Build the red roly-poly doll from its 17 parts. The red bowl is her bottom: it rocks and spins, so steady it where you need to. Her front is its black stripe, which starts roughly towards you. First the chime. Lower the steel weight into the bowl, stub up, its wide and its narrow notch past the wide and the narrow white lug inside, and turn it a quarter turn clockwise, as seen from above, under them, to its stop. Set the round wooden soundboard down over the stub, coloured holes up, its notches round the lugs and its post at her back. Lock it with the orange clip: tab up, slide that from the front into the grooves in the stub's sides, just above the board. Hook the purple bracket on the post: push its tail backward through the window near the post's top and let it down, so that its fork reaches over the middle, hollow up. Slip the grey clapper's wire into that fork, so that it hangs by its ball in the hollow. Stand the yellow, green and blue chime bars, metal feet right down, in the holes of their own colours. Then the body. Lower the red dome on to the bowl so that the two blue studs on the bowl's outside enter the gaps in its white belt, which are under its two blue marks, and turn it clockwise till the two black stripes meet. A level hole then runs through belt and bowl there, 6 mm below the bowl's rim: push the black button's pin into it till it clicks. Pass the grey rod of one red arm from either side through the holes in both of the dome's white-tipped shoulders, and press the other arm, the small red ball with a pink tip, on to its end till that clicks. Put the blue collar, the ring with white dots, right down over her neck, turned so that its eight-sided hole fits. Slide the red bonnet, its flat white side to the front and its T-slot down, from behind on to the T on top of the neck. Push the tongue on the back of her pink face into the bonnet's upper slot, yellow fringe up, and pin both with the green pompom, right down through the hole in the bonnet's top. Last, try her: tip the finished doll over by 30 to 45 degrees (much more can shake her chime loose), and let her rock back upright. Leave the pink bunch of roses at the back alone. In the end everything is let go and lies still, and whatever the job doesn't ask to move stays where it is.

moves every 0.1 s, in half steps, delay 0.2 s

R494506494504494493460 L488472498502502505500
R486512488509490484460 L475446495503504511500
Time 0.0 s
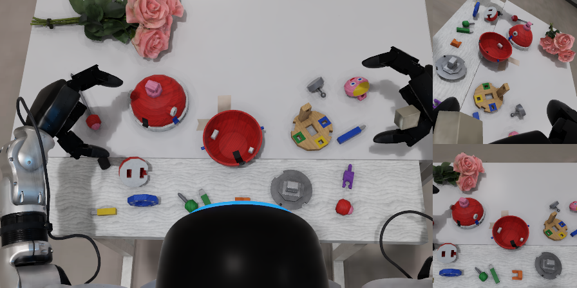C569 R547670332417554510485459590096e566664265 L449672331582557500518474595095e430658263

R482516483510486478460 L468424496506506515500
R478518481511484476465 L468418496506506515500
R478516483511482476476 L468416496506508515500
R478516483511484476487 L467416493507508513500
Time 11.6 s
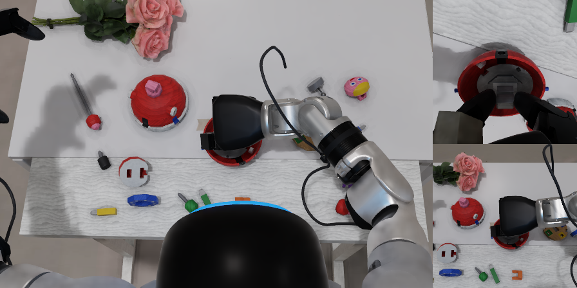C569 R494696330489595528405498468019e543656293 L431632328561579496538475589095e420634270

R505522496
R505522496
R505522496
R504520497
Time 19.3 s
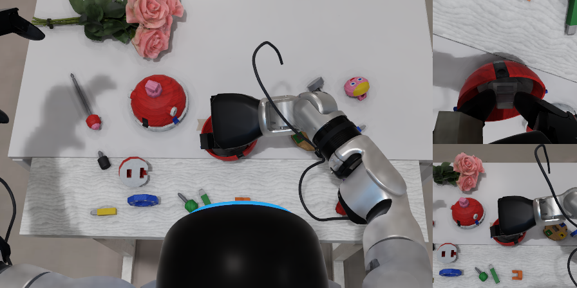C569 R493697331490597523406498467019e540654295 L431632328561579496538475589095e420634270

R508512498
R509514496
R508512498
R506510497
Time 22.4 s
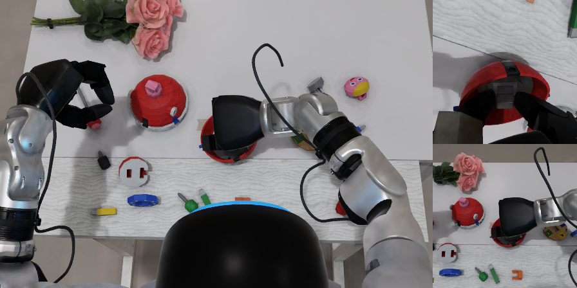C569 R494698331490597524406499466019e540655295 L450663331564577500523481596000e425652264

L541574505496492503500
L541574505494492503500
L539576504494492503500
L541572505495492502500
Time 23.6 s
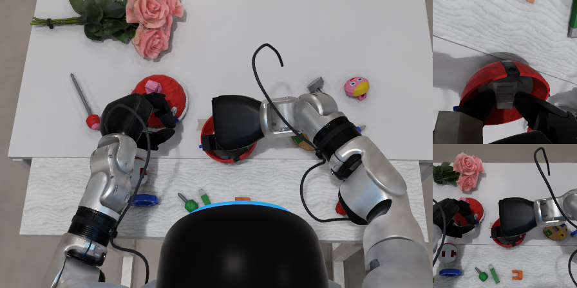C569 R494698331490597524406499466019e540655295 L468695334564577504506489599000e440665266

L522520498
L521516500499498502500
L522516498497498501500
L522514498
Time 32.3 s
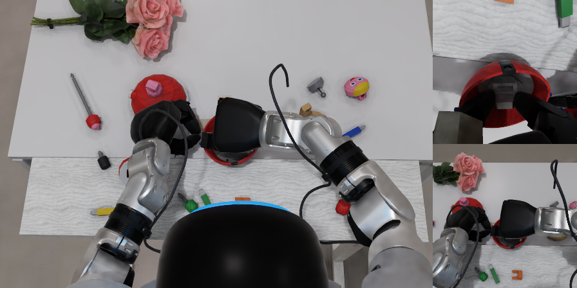C569 R495699329494597526401497488019e544662288 L478703334562578505499495600000e449668268

R504504497
R506504497
R507504495
R509504496
R506504497
R505502498
R504502497
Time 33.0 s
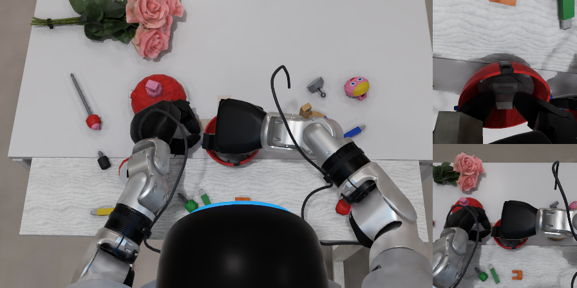C569 R495699329494596526401497488019e545662288 L478703334562578505499495600000e449668268

R503502499
hold
hold
hold
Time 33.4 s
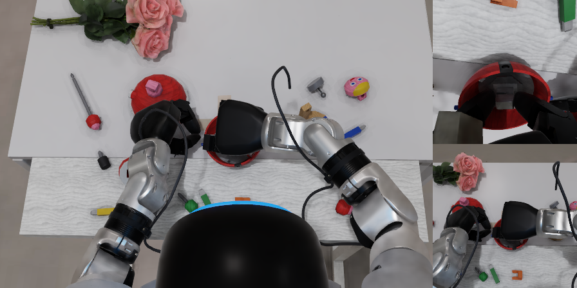C569 R495699329494596526401497488019e545662288 L478703334562578505499495600000e449668269

L504498500505508507500
L510494503512514516500
L511496501510514515500
L513494501512516516500
L513494501513518518500
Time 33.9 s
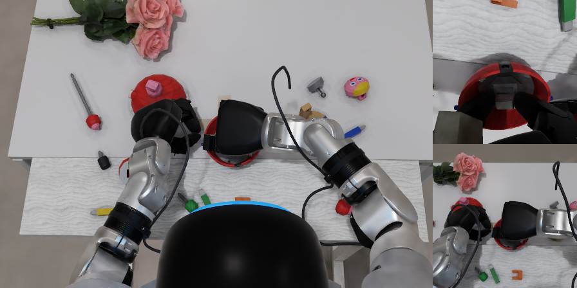C569 R495699329494597526401497488019e545662288 L478702335559580505503492600000e448668269

L511494501510516515500
R502500501 L513496501510516515500
L511496501510516515500
L509496500508512511500
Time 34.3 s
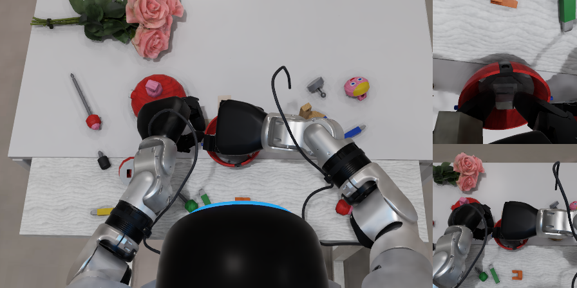C569 R495699329494597526401497488019e545662288 L480701335553585505512486598000e448667270

L507498499503508506500
L507500499
L505500498
L505500498
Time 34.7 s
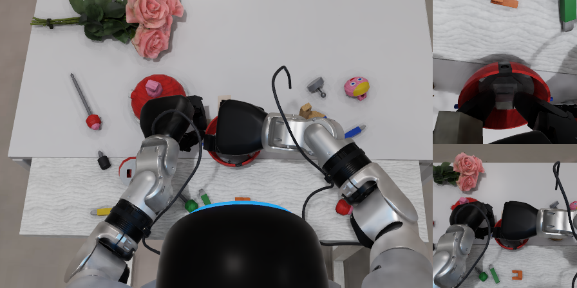C569 R495699329494597525401497488019e545662288 L480700335549587506517484597000e447667271

L505500498
L505500498
L505500498
L505500498
L505500498
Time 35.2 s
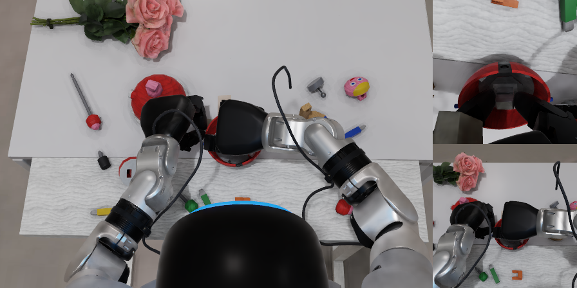C569 R496699329494597525401497488019e545662287 L480700335548588506518484597000e447667271

L504500497
hold
R497500501500514500490
R497500501500526500490
R498500503500534500490
R498498503500536500490
R497498505502538501490
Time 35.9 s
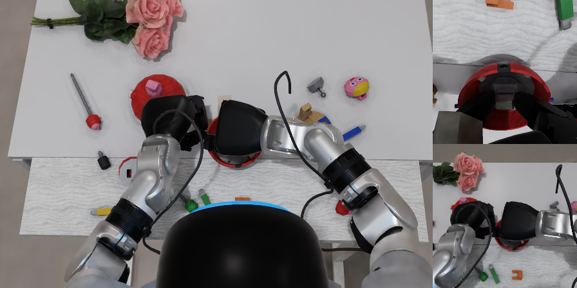C569 R496699328497597525400498496019e545664285 L481700335548588506519483597000e447667271

R497498505502538501490
R498498508502538501490
R498498508502538501490
R500498509502526501490 L499504497
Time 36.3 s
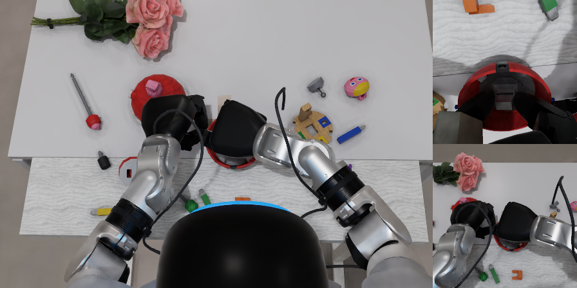C569 R495700328502597524401498516020e544668281 L481700336548588506519483597000e447667271

R501498507503514502490 L499504497
R501496507504506500490 L499504497
R501496507504506500490 L499504497
R501496507 L499506497
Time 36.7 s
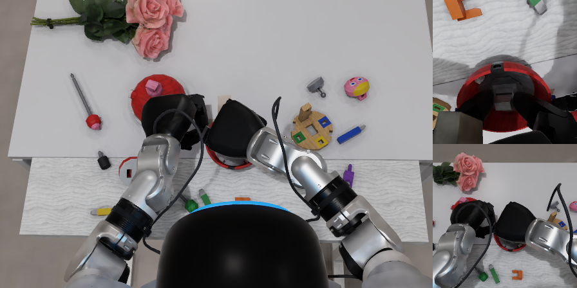C569 R495700328505597523404498528020e542670278 L481700336548588507519482597000e447667271

R501496507 L499504497
R501496507 L497504498
R501496507 L497504498
R499494506503494502490 L499504497
R499492506504486500490 L499504497
R497490505503480502490 L499504497
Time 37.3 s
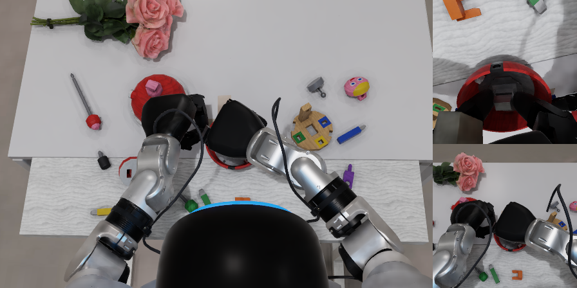C569 R495700328505597523404498528020e542670278 L481700336548588507519482597000e447667271

R494488506502478501490 L498504499
R493488505503484504490
R491488504503492504490 L497502501
R487484507505498507490 L494496506
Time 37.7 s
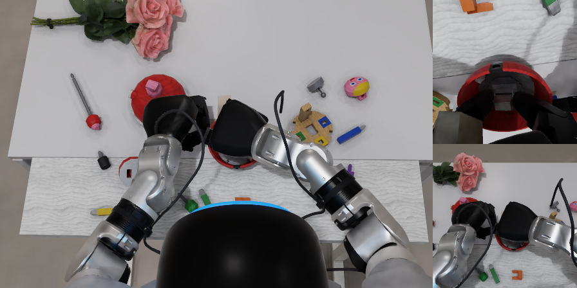C569 R496700328505597524402501518020e544668280 L482700335548587504520484597000e447667271

R488482509505500507490 L494494506
R488482509505500507490 L494496506
R488482509505500507490 L497496505
R489484508505500507490 L498496503
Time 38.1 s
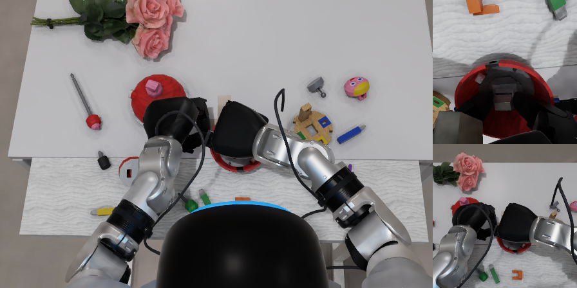C569 R497701328506597523401502516020e544668281 L482701335548588504520484597000e448667270

R492488507503500506490 L498496503
R494490503 L499496502
R496492503
R499496502
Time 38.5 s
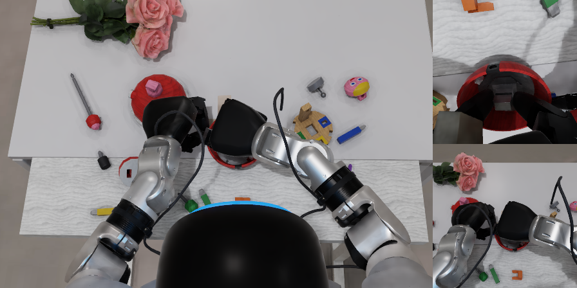C569 R496700328503597524401499517020e544668281 L481701335548588505519484597000e447667270

hold
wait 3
R500500500501494498490
R500500500501488498490
R501502498501484498490
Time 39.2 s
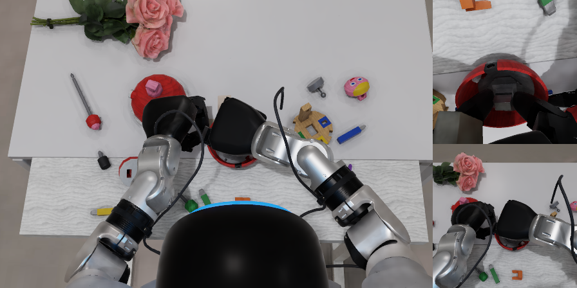C569 R495699329502597525401498516020e544668282 L481700335548588505519484597000e447667271

R501508494498482499490
R501508494497482498490
R503508495497482498490
R503508495497488498490
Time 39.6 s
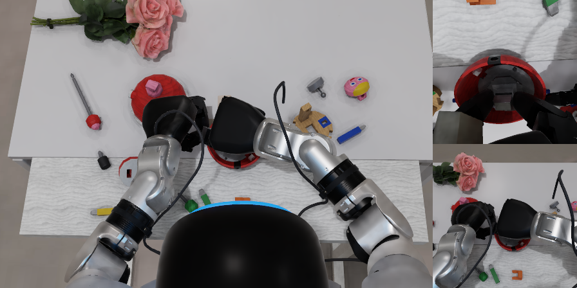C569 R495698329499596527400497507020e544666283 L481700335548588505519484597000e447667271

R503508495498494499490
R503508495
R504506497
R504506497
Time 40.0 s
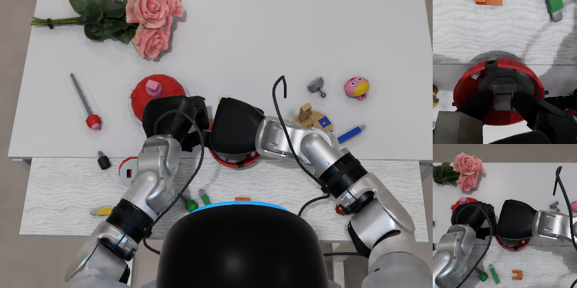C569 R495698329498596526400497501020e545665285 L481700335548588505519484597000e447667271

R504506497
R504506497
R504506497
R503504499
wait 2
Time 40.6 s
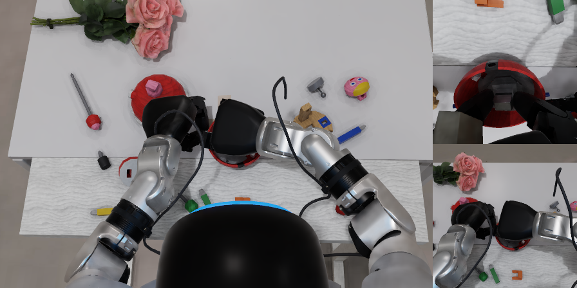C569 R495699328498597526400498501020e545665285 L481700335548588505519484597000e447667271

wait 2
L494500503
L486500504
L486500497495494493514
L488500489490488485507
L492500482484482480508
L495498484484480480506
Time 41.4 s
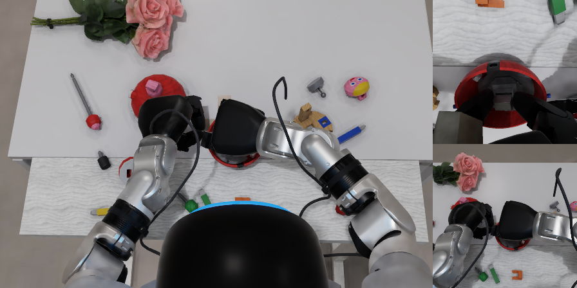C569 R495699328498597526400498501020e545665285 L479700335549587505518485597001e447667270

L498498483484480480509
L498498483483482481509
L496498482483482481512
L498498483483482481510
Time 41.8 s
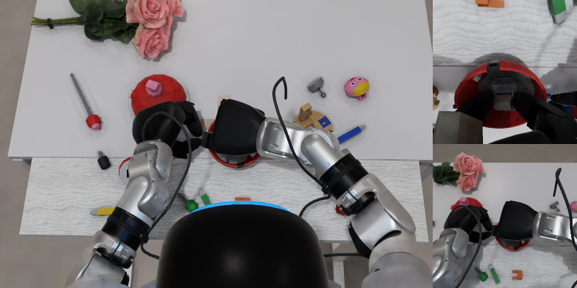C569 R495699328498597526400498501020e545665285 L479700332559581503505493600003e447668267

L499500486487486486508
L499500486489488487506
L498500483488486484505
L499500486489488487505
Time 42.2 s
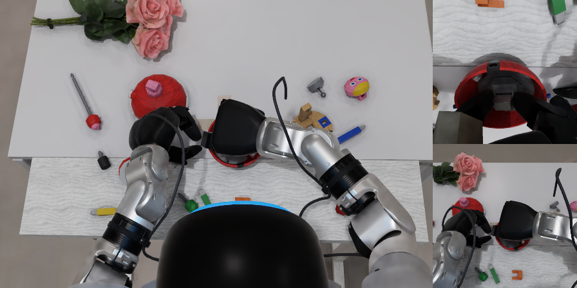C569 R495699328498597526400498501020e545665285 L478700329567575502496501600009e448669265

L499500493493494492505
hold
L502502497
L502502497
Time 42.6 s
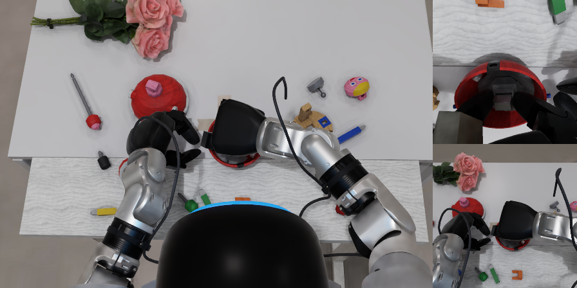C569 R495699328498597526400498501020e545665285 L478700328571570503490506599010e449670263

L502504497
L502502497
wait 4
L506502501
L510502503
L510502503
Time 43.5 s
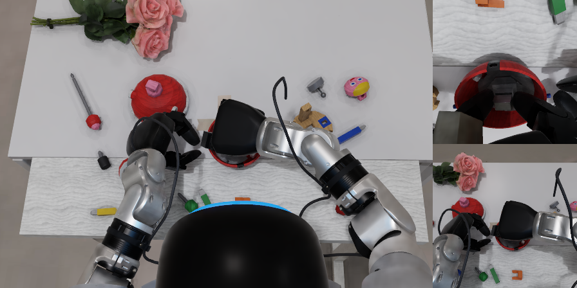C569 R495699328498597526400498501020e545665285 L478700327572570502490507599011e449670263

L509502505
R500500500499500497490 L509502505
R500500500497500496490 L508502507
R500502500497500494490 L502500505501498503496
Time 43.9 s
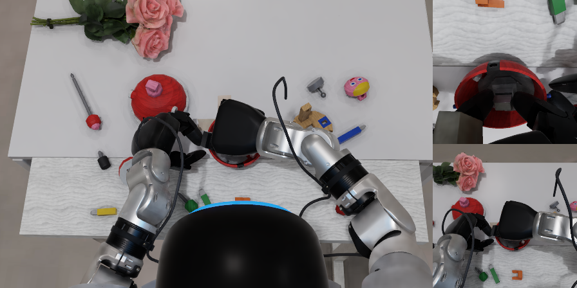C569 R495699328498597526400498501020e545665285 L480700327572569501491508599011e450670264

R500502500496500495490 L500500504
hold
hold
hold
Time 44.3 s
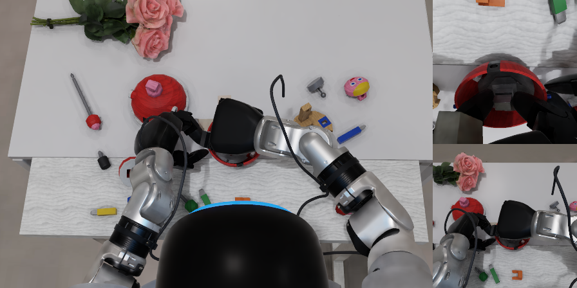C569 R495699329500597525400500501020e544664285 L481700328572569502490508599010e451670264

hold
L500500504501504503500
L499500506501508503500
L499500506501510503500
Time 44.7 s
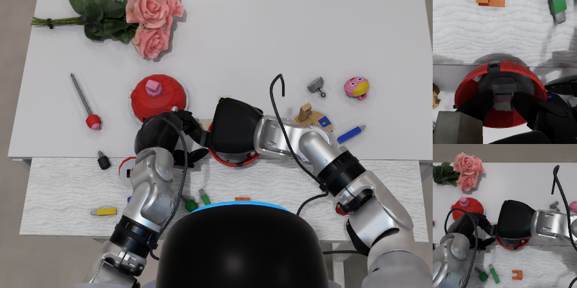C569 R495699329501597524400500501020e544664285 L481700328572569502490508599009e451670264

L498500503500510500500
L500500504498510499500
L500500504499512497500
L500502504498512499500
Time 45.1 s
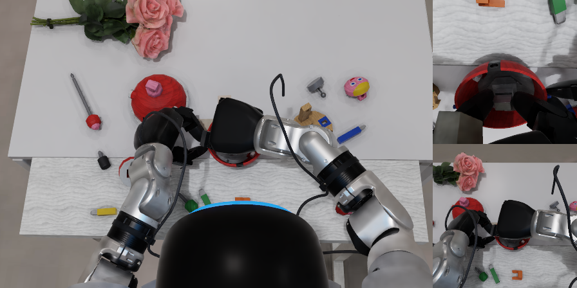C569 R495699329501597524400500501020e544664285 L481700329570571499495506600009e450669266

L500500504500510500500
L499500506498510499500
L497500505499510497500
L498500503499506497500
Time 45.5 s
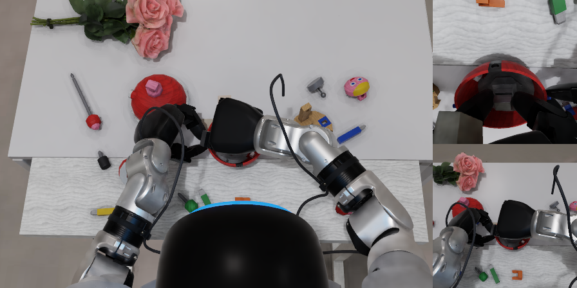C569 R495699329501597524400500501020e544664285 L481700330570571494502507600009e448669267

hold
L498498503
L498498503
L498496503
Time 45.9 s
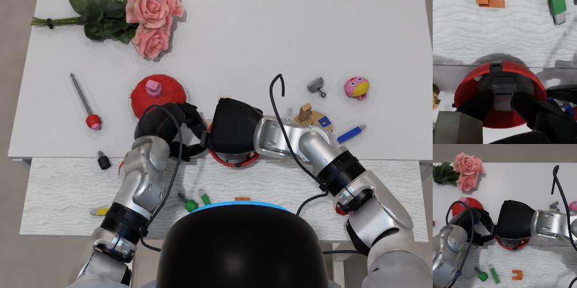C569 R495699329501597524400501501020e544664285 L481701330570571491506507600009e448668268

L497496501
L497496501
hold
hold
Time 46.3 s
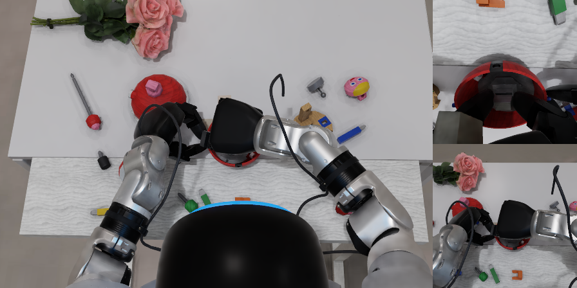C569 R495699329501597524400501501020e544664285 L481700330570570490506507600009e448668269

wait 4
L499502502500504500500
R500500500500498500490 L501502503500506500500
L501502503500510500500
R499500502500496500490 L503502504500510500500
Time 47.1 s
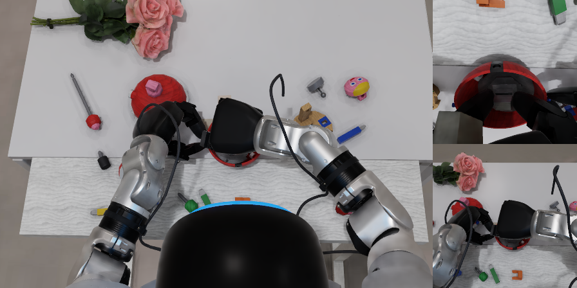C569 R495699329501597524400501501020e544664286 L481700330570570491506507600009e447668269

L504500505500510500500
L504500505500510500500
R497494501502496501490 L505500503500510500500
R497494501 L504502505500510500500
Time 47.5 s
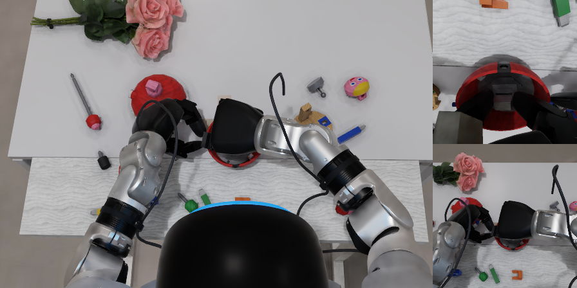C569 R495700329501597523400502500020e544664286 L480700331570571488511507599009e447667270

R496494503 L503502502498508499500
R496494503
R498496503 L504502497
R497496501
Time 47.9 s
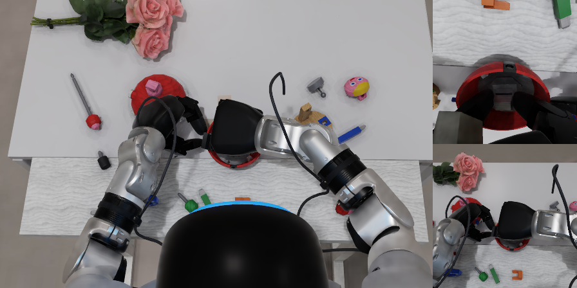C569 R495700328501597523400502498020e544664286 L480700332569571485515507599009e446666272

hold
hold
hold
hold
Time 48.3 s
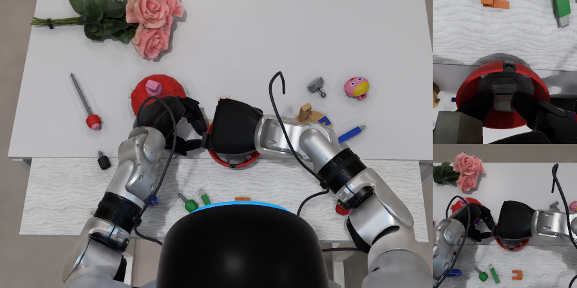C569 R495699329501597524400502498020e544664286 L481700332569570484516507598009e446666272

hold
R501500503500502500490
R501500503500506500490
R503500504500506500490
hold
R502502501497502498490
R501504498495502497490
R500504500493500496490
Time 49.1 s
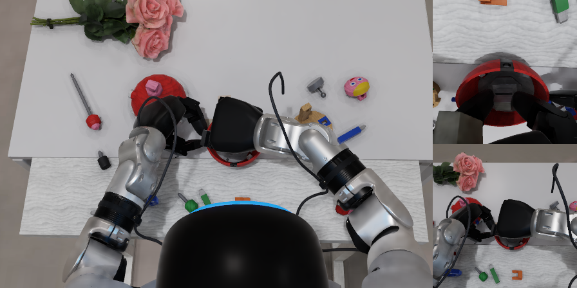C569 R495699329502597524400502500020e544664286 L481700332569570483516507598009e446666272

R502506501494500494490
R502506501492500493490
R500506500492500493490
R503506499494500494490
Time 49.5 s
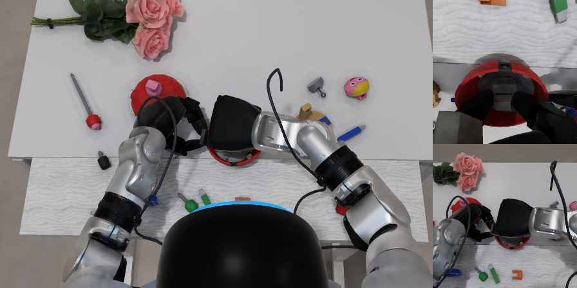C569 R495699329503598521400503500020e543663287 L481700332569570483516507598009e446666272

R503506499
R504506497
R504506497
R504504497
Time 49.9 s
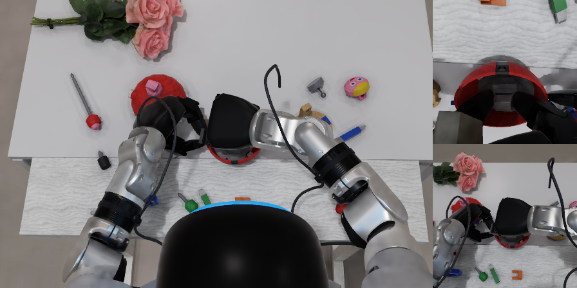C569 R495699330505598519400505500020e542662288 L481700332569570484516507598009e446666272

R504504497
R503504499
hold
R501504498
hold
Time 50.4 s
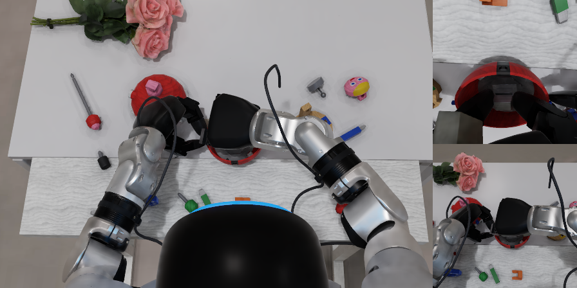C569 R495699329505598519400506500020e542662288 L481700332569570484516507598009e446666272

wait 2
R501500498 L497498501502500501507
R501500498500502500490 L497498501502500501507
R501498498500504500490 L497498501500500500505
R500496500
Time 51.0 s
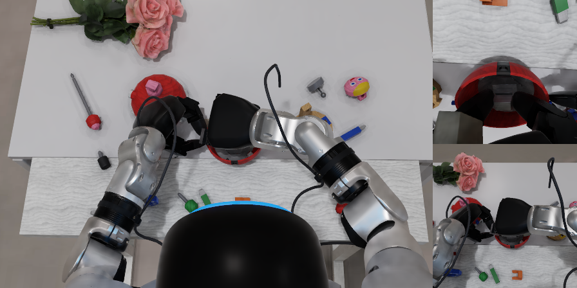C569 R495699330506598519400506500020e542662288 L481700332569571484516507598009e446666272

R501496498
R501496498
R501494498 L497502501
R500492500 L497502501
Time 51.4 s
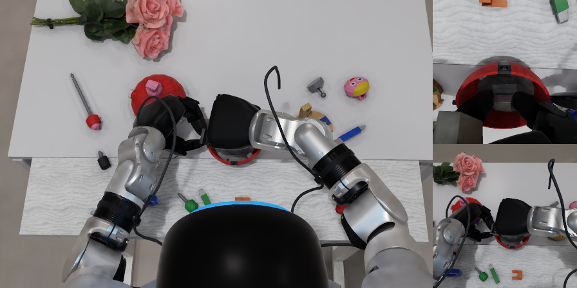C569 R495699329507598519400507502020e542663288 L481700332569570483516507598010e446666272

R500492500 L495502502
R497492501 L495502502
R496492503 L495502502
R498492503 L497502501
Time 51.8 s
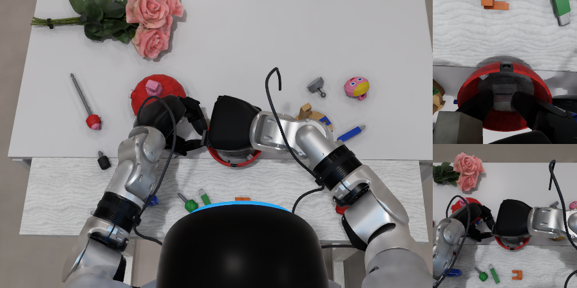C569 R496700329507598518400507502020e543663287 L481700332569570483517507598010e446666272

R496492503
R496494503
R496496503
hold
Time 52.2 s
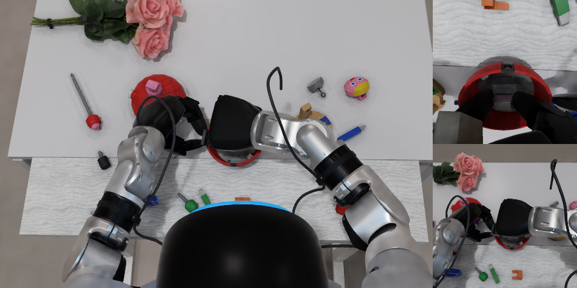C569 R496699329507598518400506502020e543663287 L481700332569570483517507598010e446666272

hold
L498500499500496500500
L499500497500494500500
L501500494500492500500
L501500494500492500500
L499500493502490501500
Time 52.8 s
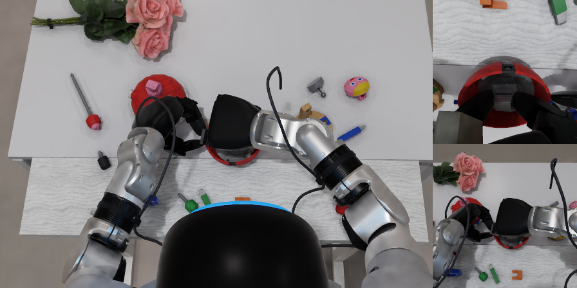C569 R495699329506598519400506502020e543663287 L480700332570570485514508599010e446666271

L498500495502490501500
L500498496502490501500
L500498496502490501500
L500500496
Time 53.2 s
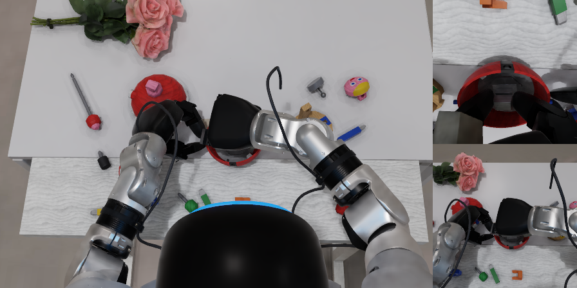C569 R495699329506598518400506502020e543663287 L480700331571570489508507599010e447667269

hold
hold
hold
hold
